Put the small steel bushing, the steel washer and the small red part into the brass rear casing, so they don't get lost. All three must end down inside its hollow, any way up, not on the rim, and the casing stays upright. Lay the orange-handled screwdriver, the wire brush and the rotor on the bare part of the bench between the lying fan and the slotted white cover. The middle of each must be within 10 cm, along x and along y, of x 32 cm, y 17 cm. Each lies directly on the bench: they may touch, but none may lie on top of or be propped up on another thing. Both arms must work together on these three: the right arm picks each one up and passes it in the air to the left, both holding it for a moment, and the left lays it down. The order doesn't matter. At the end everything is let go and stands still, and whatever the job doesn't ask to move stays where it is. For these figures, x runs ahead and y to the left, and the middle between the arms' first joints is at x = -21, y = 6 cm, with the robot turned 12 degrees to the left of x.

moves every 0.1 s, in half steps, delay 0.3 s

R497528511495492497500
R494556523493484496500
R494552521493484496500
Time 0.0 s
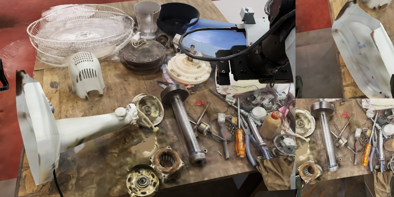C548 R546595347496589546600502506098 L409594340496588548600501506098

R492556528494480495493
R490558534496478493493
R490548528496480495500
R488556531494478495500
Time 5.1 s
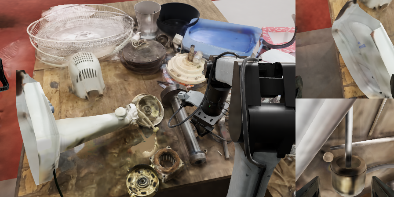C548 R542665363496600499562503578057 L409594340496588548600501506098

R501510498500500500460
R501510496500500500462
R503510495500500500463
R503510495500500500463
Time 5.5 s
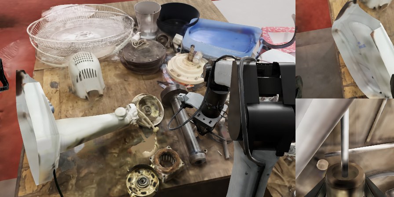C548 R542667365496600501562501579038 L409594340496588548600501506098

R503510495 L527500515499504498500
R502510493 L554500528500508494500
R502510493 L562500533500508494500
R502510493 L562496540503504491492
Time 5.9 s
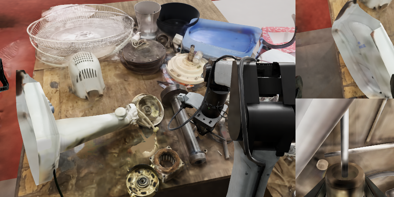C548 R542667365496600501562501579038 L410594340496588548600501505098

R502510493 L565490543506500492492
R502510493 L568486544508500491500
R508502491495506497490 L571488548508502491500
R516494491494512493490 L569490548505500490500
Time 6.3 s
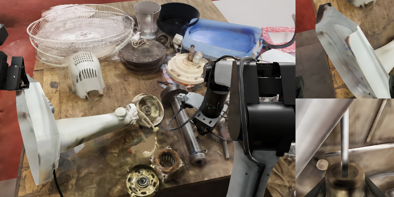C548 R542667365496600501562501579038 L420596345503589545600498498093

R520490492493514492490 L564490547506500492500
R526476490493518490490 L565494549505502490492
R533464486490520488490 L567498549507502489492
R534458488491520490490 L559496543508502491495
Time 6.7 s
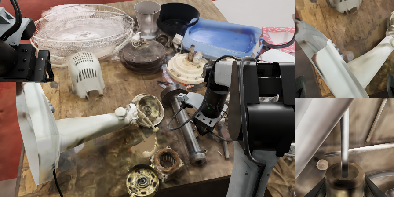C548 R542667365497600501562501578038 L433597351509589546600494492091

R530442501496524499490 L564500546507504489495
R525430513497528505490 L567500551507504489495
R519434513500524508490 L558498545507504489500
R508434520499530517490 L562504546507506488495
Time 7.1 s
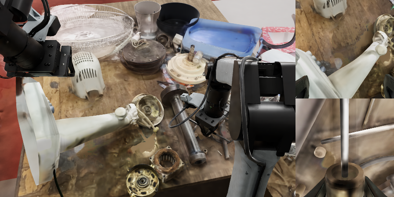C548 R545665362501600496567502574038 L444599357514588545599490488083

R498434521497534526490 L564508547507506488500
R493442519497530526490 L556502540507506488500
R491436526499534530490 L563510544506508486500
R486432523496538535490 L566512545506510484500
